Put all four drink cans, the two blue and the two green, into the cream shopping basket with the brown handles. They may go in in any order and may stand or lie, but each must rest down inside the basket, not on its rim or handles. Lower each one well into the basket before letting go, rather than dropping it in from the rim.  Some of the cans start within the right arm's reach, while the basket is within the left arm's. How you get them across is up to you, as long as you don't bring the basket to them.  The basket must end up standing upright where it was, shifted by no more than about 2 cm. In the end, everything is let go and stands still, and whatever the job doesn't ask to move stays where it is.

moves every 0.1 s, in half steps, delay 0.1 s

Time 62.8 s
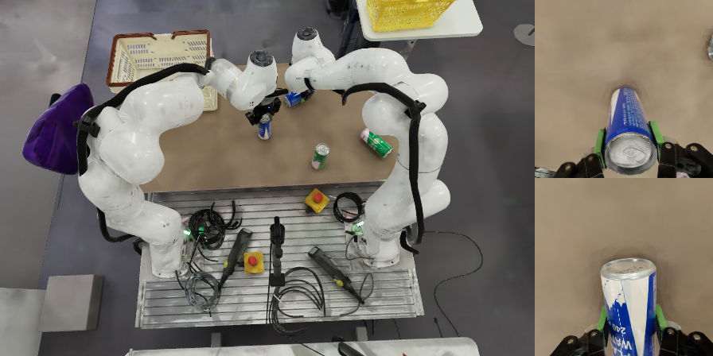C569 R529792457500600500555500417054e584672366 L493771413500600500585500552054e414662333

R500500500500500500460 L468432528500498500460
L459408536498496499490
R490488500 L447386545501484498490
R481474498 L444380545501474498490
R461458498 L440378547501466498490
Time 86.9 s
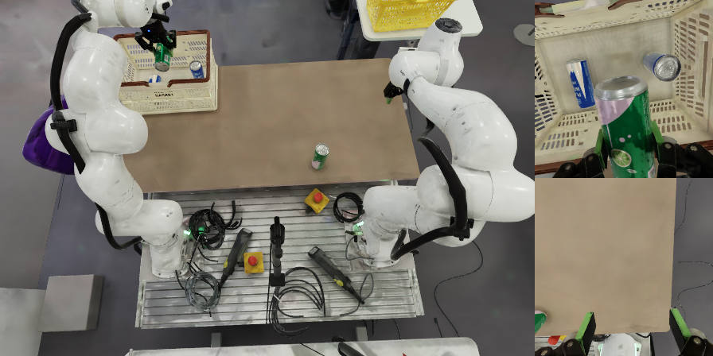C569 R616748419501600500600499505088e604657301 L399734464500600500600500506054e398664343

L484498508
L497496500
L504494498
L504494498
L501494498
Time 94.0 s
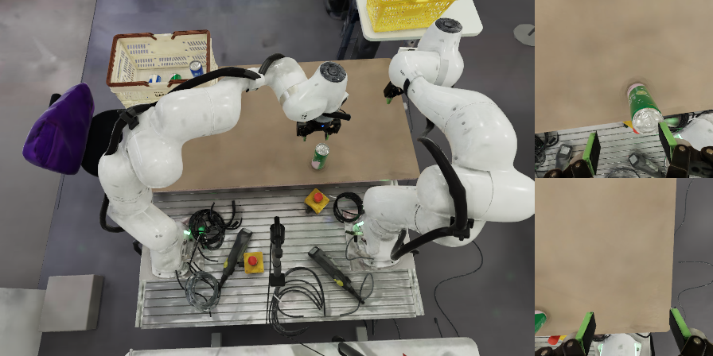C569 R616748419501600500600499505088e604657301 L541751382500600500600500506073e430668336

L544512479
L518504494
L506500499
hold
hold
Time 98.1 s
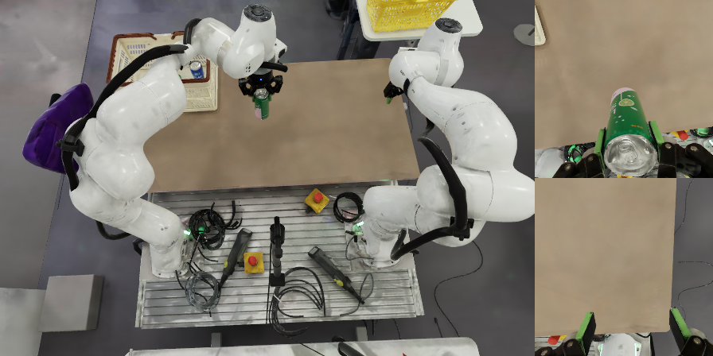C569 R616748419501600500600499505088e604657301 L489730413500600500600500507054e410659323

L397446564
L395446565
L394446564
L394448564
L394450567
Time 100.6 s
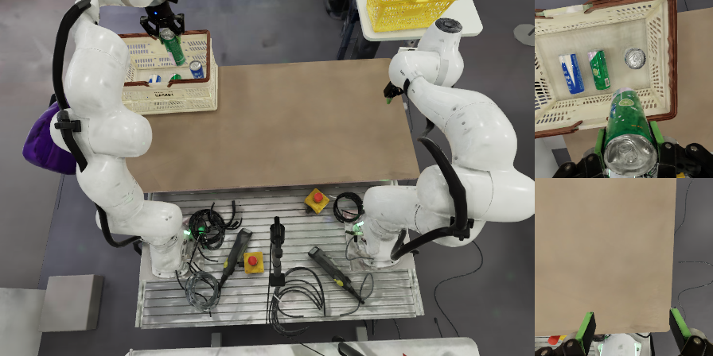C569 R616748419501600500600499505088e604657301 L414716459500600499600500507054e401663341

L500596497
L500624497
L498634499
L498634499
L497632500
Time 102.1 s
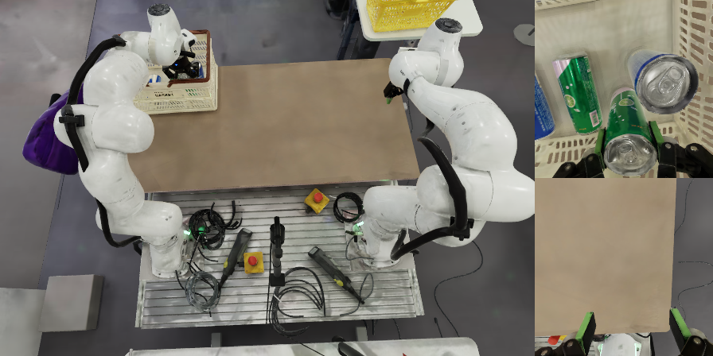C569 R616748419501600500600499505088e604657301 L414769459500600499600500506054e401665345

L500500500500500500534
L500500500500500500534
L500500500500500500534
L498502499500500500526
L500488497500500500518
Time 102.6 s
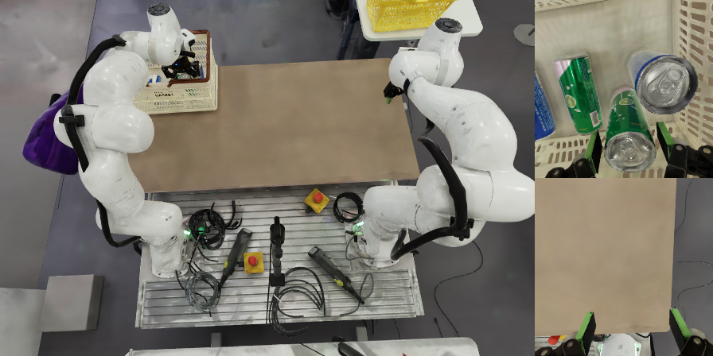C569 R616748419501600500600499505088e604657301 L413768459500600500600500507074e401665345

L500472500500500500509
L500442500
L500424500
L501402498
L501390498
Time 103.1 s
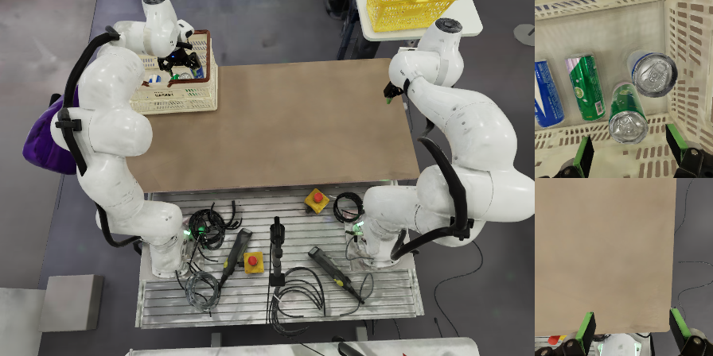C569 R616748419501600500600499505088e604657301 L413756459500600500600500507087e401663342

L501398498
L500414500
L500444500
L500460500
L503484500
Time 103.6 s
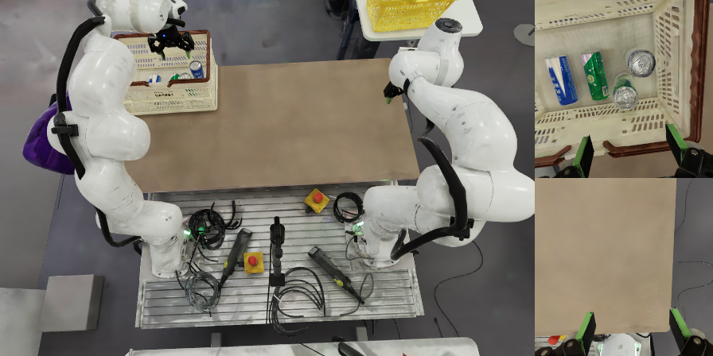C569 R616748419501600500600499505088e604657301 L413734459500600500600500507087e401662339

hold
hold
hold
hold
hold
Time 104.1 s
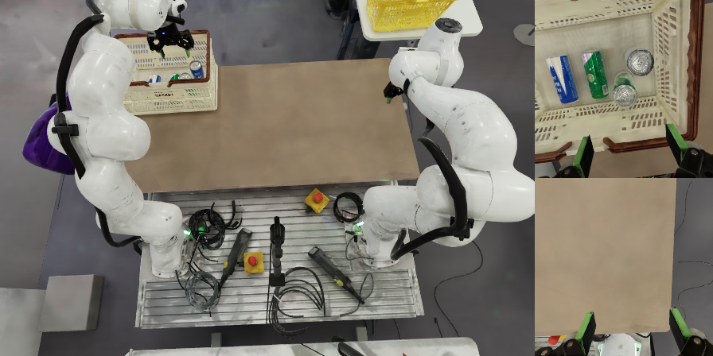C569 R616748419501600500600499505088e604657301 L413732459500600500600500507087e401662339

hold
hold
hold
hold
hold
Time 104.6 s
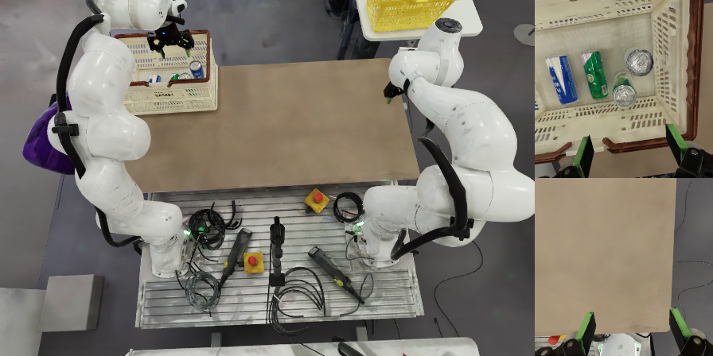C569 R616748419501600500600499505088e604657301 L414732459500600500600500507087e401662339

hold
hold
hold
hold
hold
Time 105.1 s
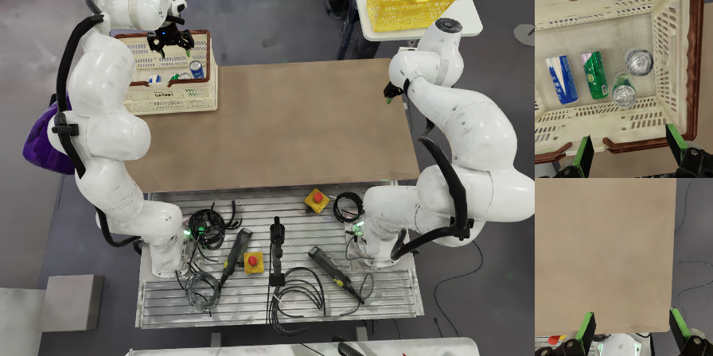C569 R616748419501600500600499505088e604657301 L414732459500600500600500507087e401662339

done
